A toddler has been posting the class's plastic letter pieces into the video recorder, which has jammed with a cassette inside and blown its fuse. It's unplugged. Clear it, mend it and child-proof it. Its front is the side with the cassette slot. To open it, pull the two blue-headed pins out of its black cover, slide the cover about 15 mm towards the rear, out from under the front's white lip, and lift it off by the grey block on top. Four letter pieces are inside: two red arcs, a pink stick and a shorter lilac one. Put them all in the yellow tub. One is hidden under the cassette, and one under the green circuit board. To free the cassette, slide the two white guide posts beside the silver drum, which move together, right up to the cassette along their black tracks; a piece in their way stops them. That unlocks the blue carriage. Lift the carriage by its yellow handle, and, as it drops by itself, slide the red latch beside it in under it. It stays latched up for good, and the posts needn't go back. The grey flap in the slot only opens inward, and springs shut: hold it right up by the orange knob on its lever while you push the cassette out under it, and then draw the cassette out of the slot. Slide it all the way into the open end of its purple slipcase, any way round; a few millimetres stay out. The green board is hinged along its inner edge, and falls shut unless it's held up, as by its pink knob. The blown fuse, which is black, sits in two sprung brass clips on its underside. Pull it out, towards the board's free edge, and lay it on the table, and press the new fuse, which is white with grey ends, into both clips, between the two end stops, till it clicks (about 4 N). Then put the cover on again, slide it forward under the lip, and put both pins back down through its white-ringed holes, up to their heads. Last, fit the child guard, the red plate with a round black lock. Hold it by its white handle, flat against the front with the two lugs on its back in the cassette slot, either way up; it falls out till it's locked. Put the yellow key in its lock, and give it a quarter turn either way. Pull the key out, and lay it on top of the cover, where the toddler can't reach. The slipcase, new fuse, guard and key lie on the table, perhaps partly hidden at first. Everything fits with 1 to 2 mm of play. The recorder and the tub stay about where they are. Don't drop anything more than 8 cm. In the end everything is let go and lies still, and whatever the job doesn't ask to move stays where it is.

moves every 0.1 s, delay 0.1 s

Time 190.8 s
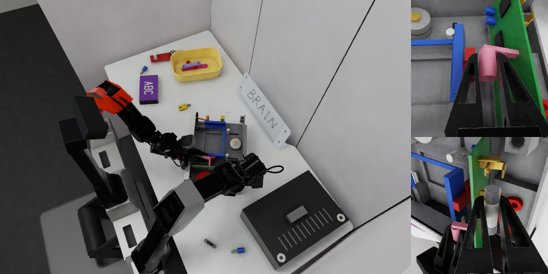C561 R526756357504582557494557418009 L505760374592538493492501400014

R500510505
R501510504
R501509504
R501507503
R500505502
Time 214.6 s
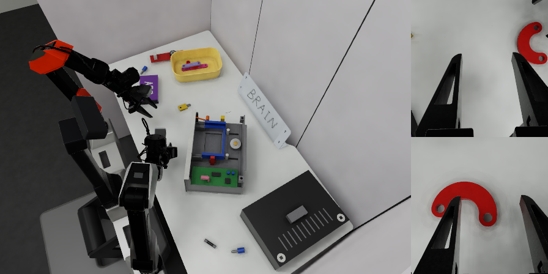C561 R462779400497561579600503502047 L451760426567571479470500405042

R513468494505505499500
R518468489504506498500
R522464487504507497500
R516469492505505498500
R518474489504505499500
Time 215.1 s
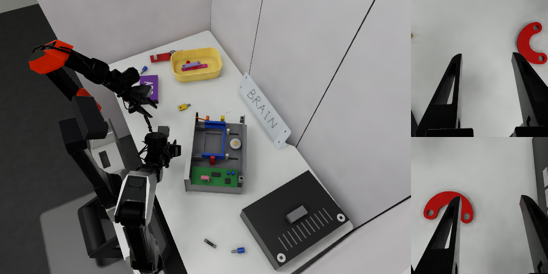C561 R468766396505558581600500494047 L451760426567571479470500405042

R523476483502506498500
R528474480502507498500
R520476486503505498500
R522482485502505498500
R527485481500506499500
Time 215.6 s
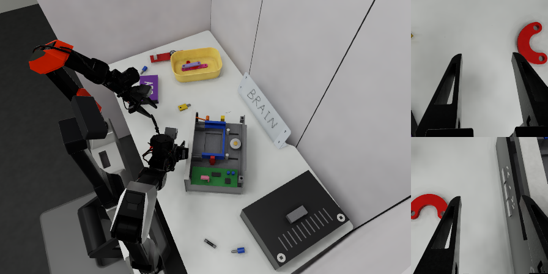C561 R478756389514555583599498485047 L451760426567571479470500405042

R533485478500508499500
R524486485501506499500
R524490484500506499500
R529493481499506499500
R535492478499508500500
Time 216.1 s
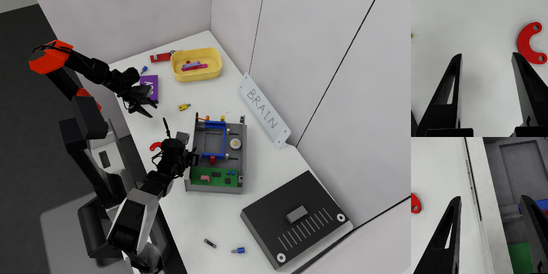C561 R491753381523556580597496475047 L451760426567571479470500405042

R526493484500506500500
R526495485500506500500
R530497483499507500500
R536497480499509500500
R526498486499506500500
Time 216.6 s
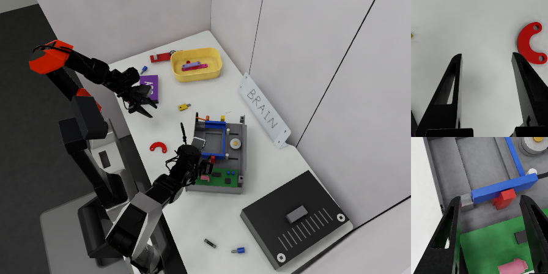C561 R504751373531557576593497464047 L451760426567571479470500405042

R526500486499506501500
R531501484499507502500
R537502481499509502500
R527502487499507501500
R526502486499506501500
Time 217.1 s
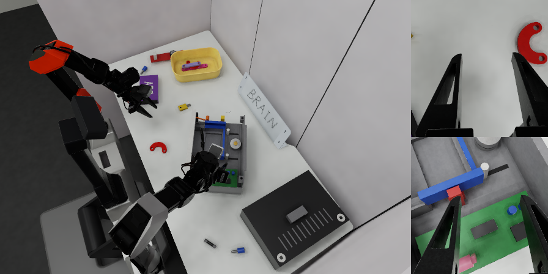C561 R518751366538559571589498454047 L451760426567571479470500405042

R531503484499507501500
R537503480499509501500
R526503486499506501500
R526503486499506501500
R530503484500507501500
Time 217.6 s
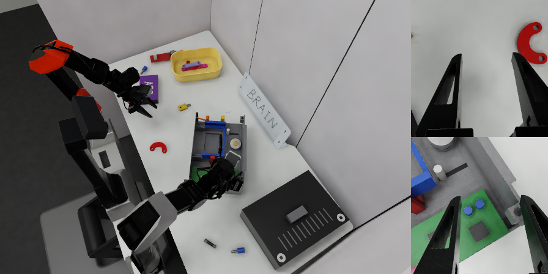C561 R531752359545560567583499445047 L451760426567571479470500405042

R536504480500508501500
R526504485499506501500
R526505484499506501500 L503507493500499502500
R529505482500507501500 L505513486501498503500
R535505478500509501500 L505517481501499504500
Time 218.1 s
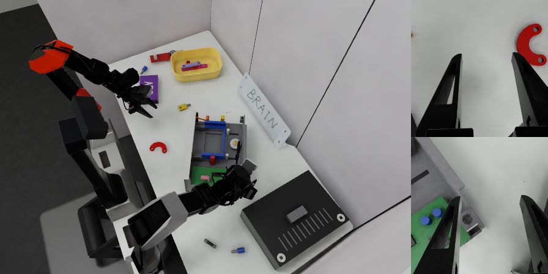C561 R543753353550560562578500437047 L451760426567571480471500404042

R525504484500506500500 L502516485501500505500
R525504484500505500500 L503516486501500505500
R529504481501506500500 L505517485501498505500
R534505476501508500500 L505520482502498506500
R524505482500506500500 L503516487502499505500
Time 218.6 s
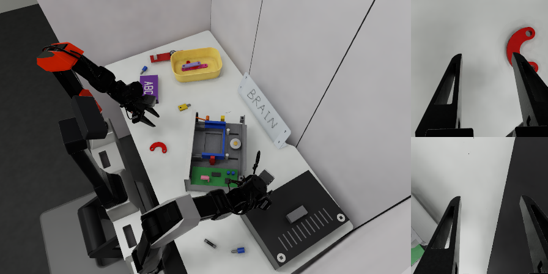C561 R558755343557560556569501428047 L453766419564575484476500403042

R524505482500506500500 L503516486501499504500
R528505480500507499500 L504517485501498504500
R533506475500509499500 L504520482502498506500
R524506482500506500500 L503516487502499505500
R524506481500506500500 L502517488501499505500
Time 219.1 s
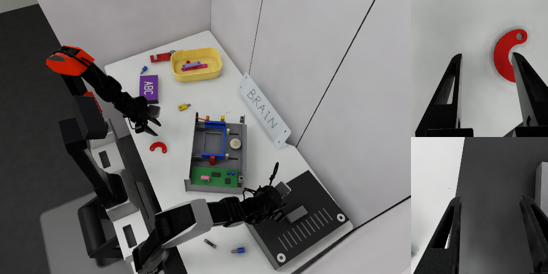C561 R570758334563559550562501421047 L455773412560579488480500402042

R525506480501506499500 L502517489501498504500
R525507478501507499500 L502517488501499504500
R521508482500506500500 L501515490501499504500
R515505488500504500500 L501511493
R511506492 L501511496
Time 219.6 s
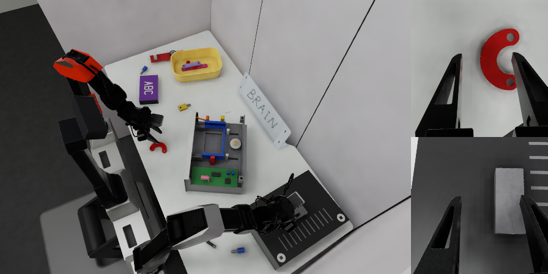C561 R580760327568559544554501416047 L455779407556582490483500401042

R509508494500502499500 L500511498
R509508495 L499511500
R507507495 L499510500
R506508495500502501500 L500508500
R506506496 L499508500
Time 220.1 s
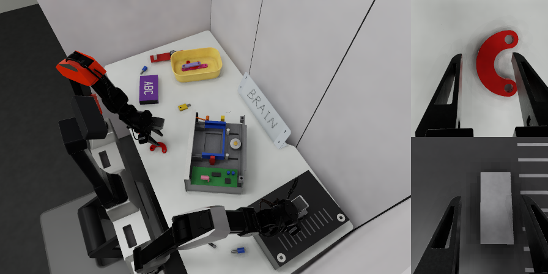C561 R584763325569558543552500415047 L456782406556582490483500401042

R506506497 L499508499501499501500
R506504496 L499508500
R504502496 L499506499
R503500497 L499504500
R502498498 L500502500
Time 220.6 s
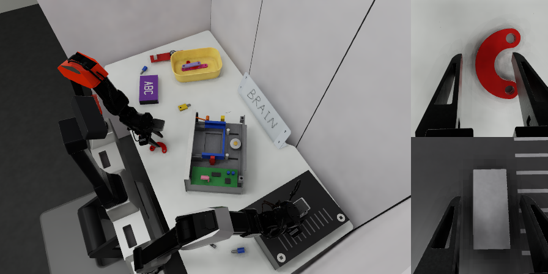C561 R585766324569559542551501414047 L456784406556583491484500401042

R502498498 L500502500
R502498498
R502498498
R501499498
hold
hold
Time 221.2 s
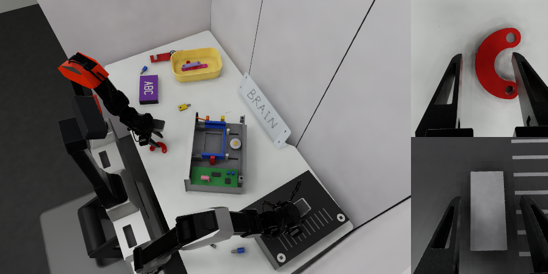C561 R586766324570558542551501414047 L456785406555583491484500401042

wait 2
R501504502 L500505501
R502508504 L500510501
R502510506 L499512502
R502510505 L499511502
R501509506 L499510502
R501508506 L499510502
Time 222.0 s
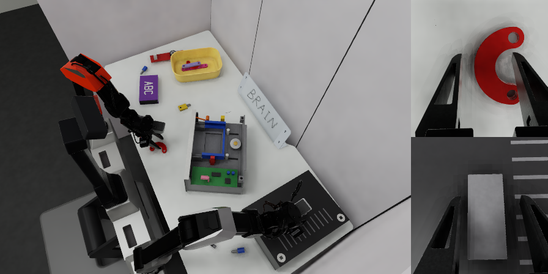C561 R587768324570558542551500414047 L456788406556582491484500401042

R501508506500500499500 L500509502
R500508505 L500508502
R499506504 L500505502
R499503503 L499503501
R499501502
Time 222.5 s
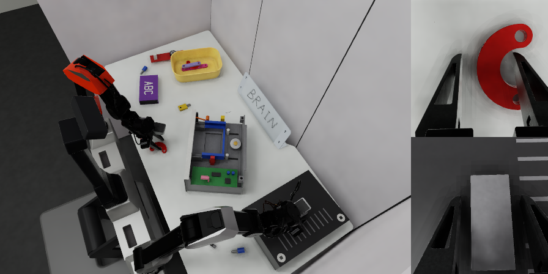C561 R588770326571557541551500414047 L456792406556583491484500401042

R499501502
R499501502
R499501502
hold
hold
hold
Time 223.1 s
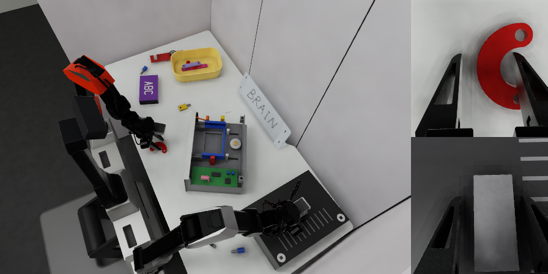C561 R588771326571557542551500414047 L456792406555583491484500401042

hold
R500500500500499500460 L500500500500499500492
R500500500500499500460 L500500500500499500492
R500500499500500500467 L500500500500500500484
R500500500500500501471 L500499500499500500484
R500499500500500500471 L500497500500499500484
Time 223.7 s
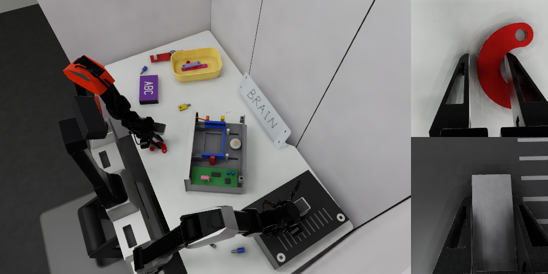C561 R588771326571557541551500414030 L456792406555583491484500401026

R499501500500500501471 L500495500500499500486
R500500500 L501495500500500500492
L501497500500500500492
L501498500499500499492
L501498499
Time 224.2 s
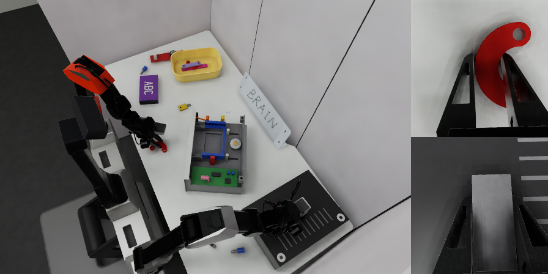C561 R588771326571557541551500414030 L456792407554584492484500401022

hold
hold
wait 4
R499486500 L500488502
R499472500 L501476503
R500469501 L508473515502497499490
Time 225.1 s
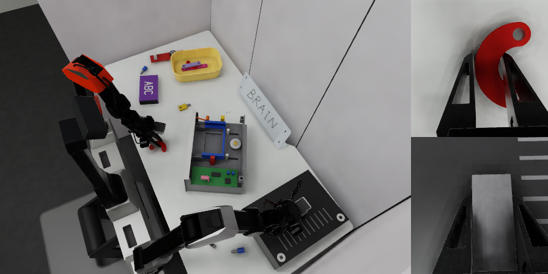C561 R587770326569560541551501414030 L455789407554584492484500401022

R502466502501499496490 L513478527504495498490
R504465504501499494490 L513485532504493499490
R501463513501497492490 L512488534504493500490
R496463522502494492490 L513489536504494500490
R492464528502492493490 L513489538504494501490
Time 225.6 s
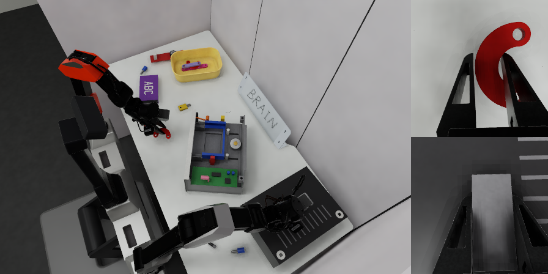C561 R585764327566562542552503415030 L460782418554584500490506401022

R496468520502494493490 L509493527502495501490
R496468520502494492490 L509493526501495501490
R492469523502493493490 L509493531502496502490
R488467528502491493490 L512492538502495501490
R493469522502493493490 L508495526501496501490
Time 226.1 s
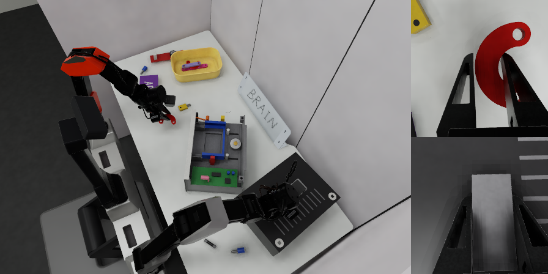C561 R579758339560562551562505422030 L465777434552585508498510401022

R492469520503494493490 L508495527501496502490
R489469523503493493490 L509495531500497503490
R485468526503491493490 L512494538500496502490
R490470521503493493490 L508497527500497501490
R490469519503494494490 L508498527499497501490
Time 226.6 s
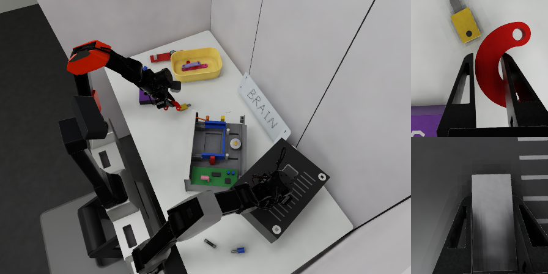C561 R572753350553560560572506430030 L469773449550586511503511401022

R486469521504492495490 L509496531498498502490
R483467525505491494490 L511494539499496501490
R489470519504493493490 L508497527499497501490
R488471518503493495490 L507499527498498501490
R485471521503491497490 L510498531497500500490
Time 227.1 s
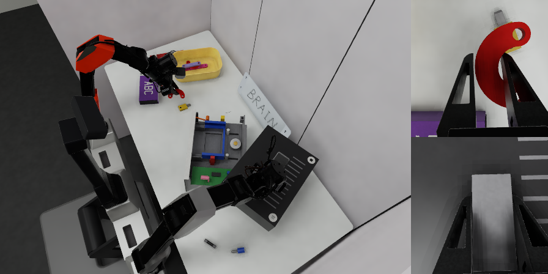C561 R564747358545559567579509439030 L473770462549586510505508400022

R483470526503489497490 L512497539497498500490
R489475520503492495490 L507500528
R489480519502493494490 L508502528498498500490
R484481522501491495490 L509501531497500499490
R480478527501489495490 L511499539497498498490
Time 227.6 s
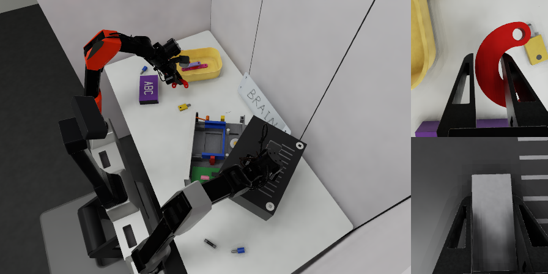C561 R557742367534560572586511450030 L477767475551586506505504400022

R483480524502490495490 L507502528
R481482524502491494490 L507505528498499499490
R482482521502492494490 L509505531497500499490
R479481522502490494490 L511505540498498498490
R484481518503492494490 L508507529
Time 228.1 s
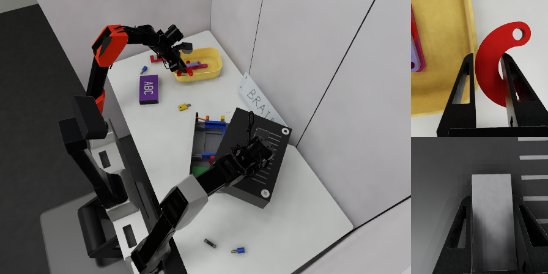C561 R546740376523561576593510464030 L482765490555583503506500400022

R484482517503493494490 L507513527498498500490
R479481519502491493490 L509514531498498499490
R474480522503489493490 L510516537499497499490
R481481517504492494490 L505516528
R480481515504492494490 L505523524499497502490
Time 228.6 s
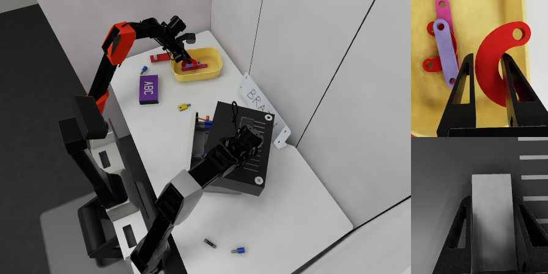C561 R535738385513561578597507478030 L486767505558581505510499400022

R476481516503491493490 L505525524500496502490
R473482517503491494490 L505526524501495502490
R480482513504493494490 L502522517501496502490
R491486507504496494490 L501521508
R496489504505498495490 L500520504
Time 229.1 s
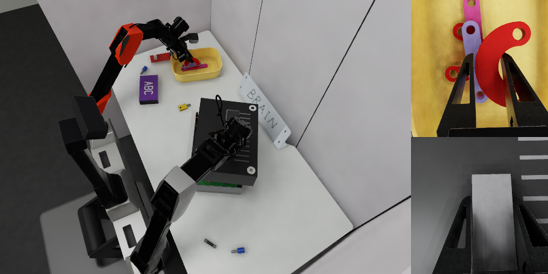C561 R525737391505561579599505490030 L488775514557582508514500401022

R498490504505499495490 L499518502
R499489503504499496490 L499515502
R498489503503499496490 L499514501
R498490503503499496490 L499512501
R498491503503499496490 L498511501
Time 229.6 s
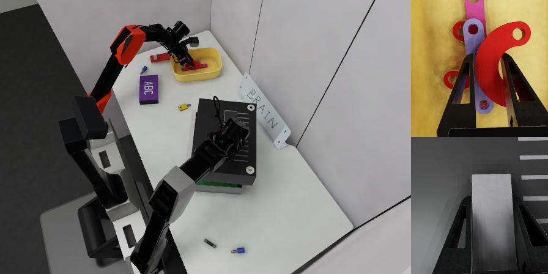C561 R524738391505560580600504491030 L488781515557582509515500401022

R498492503503499496490 L499511501
R498493503503499496490 L499511502
R498492503503499497490 L499508501
R499490502503499497490 L498506501
R501489501503499497490 L498505500
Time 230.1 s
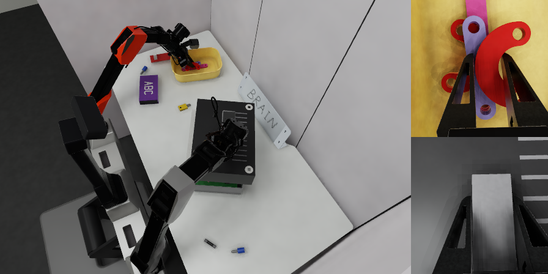C561 R523740392504560580600503493030 L488784515557582509515500401022

R501489501503500497490 L498505500
R502489501503500496490 L498505500
R502488501503500496490 L499505500
R502489502503500497490 L499504501
R501490502503500497490 L499504501
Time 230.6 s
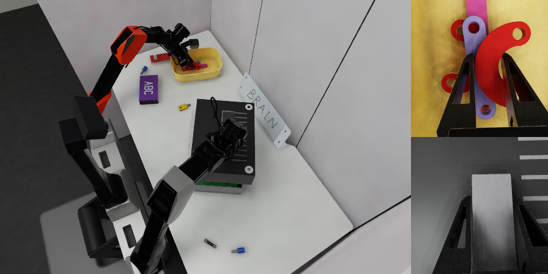C561 R523739392504559580600502493030 L489784515557581509515501401022

R501493501 L499504501
R500497500 L499504500
L499503500
L499503500
L499503500
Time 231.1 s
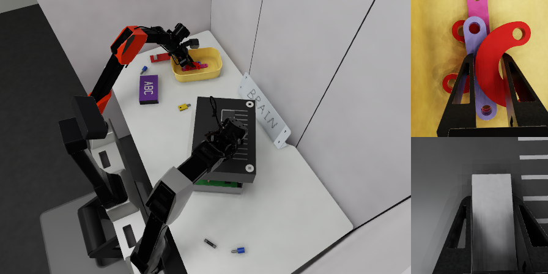C561 R523737392506557582600500493030 L489784515558581509515501401022

L499503500
L499503500
L499502500
L499502500
L499502500
L499502500
L499502500
L499502500
L499502500
L499502500500499501517
L499502500500499501517
L500500498499500500511
L501498496
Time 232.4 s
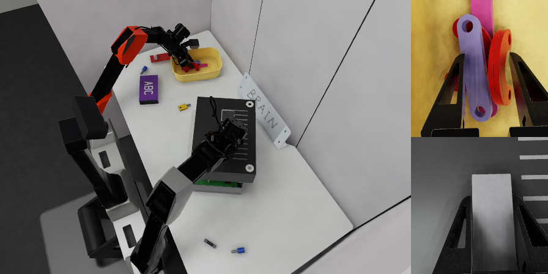C561 R523737392506557582600500493030 L488785516556582511516502401037

L501498497
L501498497
R500512500498500501490 L500484498
R500523500497500501490 L499471498
R500533498497500501490 L493465503500495501500
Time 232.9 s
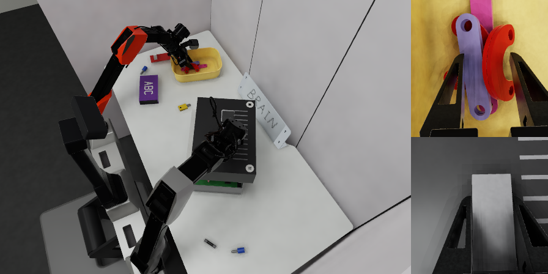C561 R523739392506558581600500493030 L486785514553584508516498401038

R501537497 L488462507501490501500
R501533497 L479464507501487503500
R500527497 L474464507501486503500
R498519500 L471465506500486503500
R497513502 L470467505500486504500
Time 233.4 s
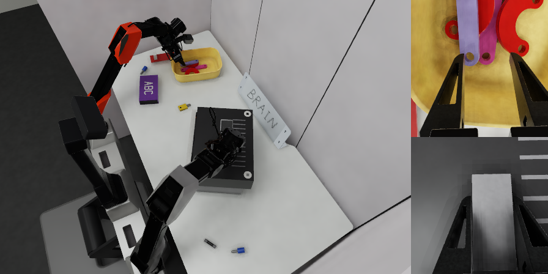C561 R523753392505559580600500494030 L475778513539591509536494407038

R498508502 L481472506502491501500
R497508501 L481479507501493501500
R496509501 L472484506498490504500
R496507501 L479486507499492503500
R497505501 L479490509500492503500
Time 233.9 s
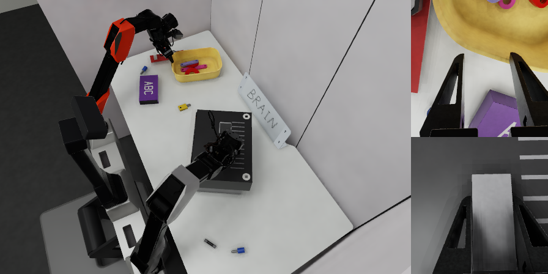C561 R522757392506560580600499493030 L462773513527596507551492414038

R499505501 L474496508498489505500
R499504501 L481495507499492503500
R499505500 L480497508499492503500
R499506500 L473501506498489505500
R499505500 L481498506500492503500
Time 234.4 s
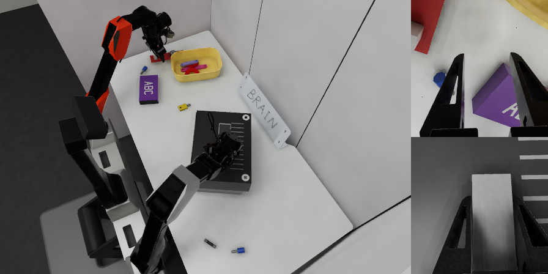C561 R522759392506559580600500493030 L448774513514599502566492425038

R496504500 L480498506499492504500
R494504500 L476499505498490506500
R494504500 L483498506500492503500
R494504500 L485500506501493503500
R494504500 L484501504501493503500
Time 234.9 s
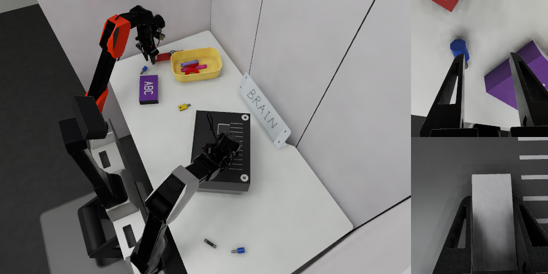C561 R521760393506559581600500493030 L436778513502600495577495437038

R494504500 L484500504501493503500
R494504500 L488498505502494502500
R494504500 L495499506503497500500
R494504500 L499501506504499499500
R495504499 L500501507504499498500
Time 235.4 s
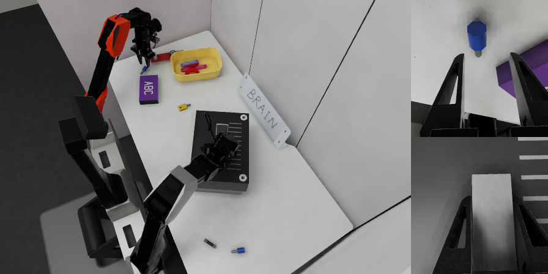C561 R520760393506559581600500493030 L429781511494599489583499444038

R495504499 L501501507504499498500
R496504499 L501500507504499498500
R496504499 L501500506504499498500
R496504499 L501500507505499498500
R496504499 L502497508505499498500
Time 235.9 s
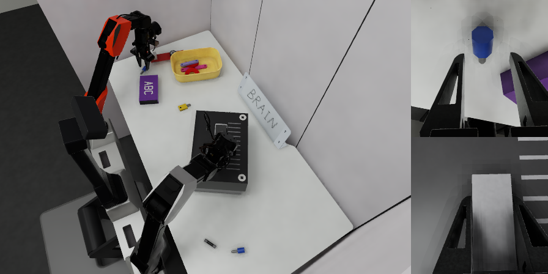C561 R519760393506559581600500493030 L428786511493599488584499445038

R497504499 L503494508505500498500
R497504499 L504493508505500497500
R497504499 L504493508505500497500
R498504499 L504493508505500497500
R498503499 L504493508505500497500
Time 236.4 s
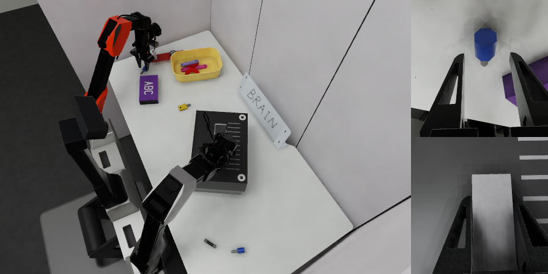C561 R519760393506559581600500493030 L428786511492599488584500446038

R498503499 L503494506503500498500
R498503500 L502495504
R498503500 L501498502
R498503500
R498502500
